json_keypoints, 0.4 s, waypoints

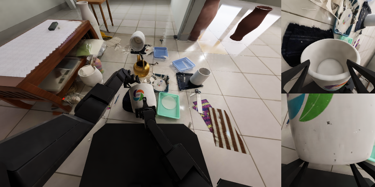R 417 -5 167, 47 7 -88, 16 -99 0, 100. L 634 79 207, 1 -53 -84, 6 -84 53, 99. Base. Camera 218 27 772, 50 0 -86, 1 -100 0
{"right": {"points": [360.4, -14.2, 272.2, 407.5, 53.8, 166.5, 426.6, -64.6, 167.0]}, "left": {"points": [631.9, 142.7, 308.0, 637.0, 28.3, 238.5, 630.1, 128.8, 174.8]}, "base": [0.0, 0.0, 0.000]}

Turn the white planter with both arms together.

{"right": {"points": [361.1, -0.4, 273.3, 414.3, 63.8, 168.2, 423.8, -55.9, 168.4]}, "left": {"points": [641.7, 122.8, 301.4, 632.4, 7.6, 233.3, 634.5, 108.2, 168.3]}}
